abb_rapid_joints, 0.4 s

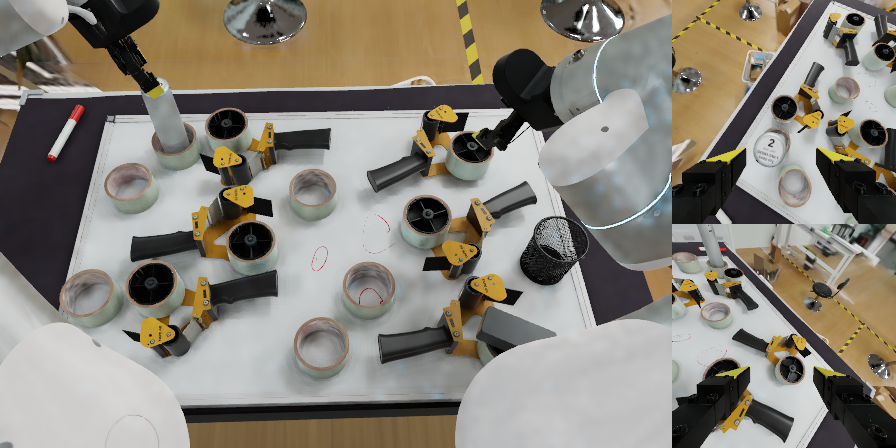R joints -128 72 -35 133 -4 101 -3, 740 -275 233, 50 30 -82, 74 -64 22, 77. L joints 146 59 25 101 7 53 -12, 845 275 242, 12 -22 -97, -87 -50 1, 78. Camera 156 -15 894, 51 -1 -86, -2 -100 0
T_ROB_R: MoveAbsJ [-127.6,72.2,-34.7,133.2,-3.6,101.3,-3.2], vmax, fine, tool0;
T_ROB_R: g_MoveTo 76.9;
T_ROB_L: MoveAbsJ [145.8,58.9,25.0,101.1,7.5,53.1,-12.3], vmax, fine, tool0;
T_ROB_L: g_MoveTo 77.8;

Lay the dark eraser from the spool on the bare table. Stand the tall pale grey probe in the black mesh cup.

T_ROB_R: MoveAbsJ [-152.4,70.7,-37.7,146.5,-4.3,98.0,-0.2], vmax, fine, tool0;
T_ROB_R: g_MoveTo 76.5;
T_ROB_L: MoveAbsJ [143.9,59.2,25.2,100.1,9.6,53.0,-13.4], vmax, fine, tool0;
T_ROB_L: g_MoveTo 76.5;
